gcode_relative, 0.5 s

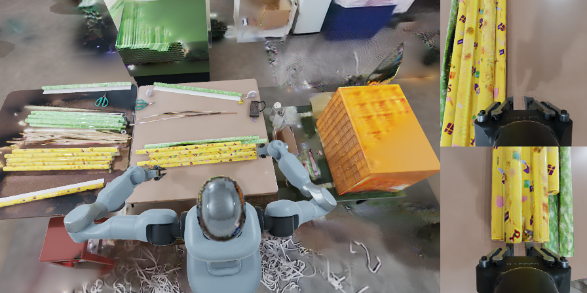R 525 -269 21, 41 20 -89, 91 3 42, 20. L 421 338 28, 39 -35 -85, -91 -2 -40, 20. Camera -141 5 1435, 45 -2 -89, -7 -100 -1

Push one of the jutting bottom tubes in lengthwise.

T1 G91 G1 X0.0 Y0.0 Z0.0 A0.0 B0.0 C0.0 S19.8
T2 G91 G1 X-0.7 Y73.0 Z0.4 A2.9 B-0.5 C1.5 S20.1
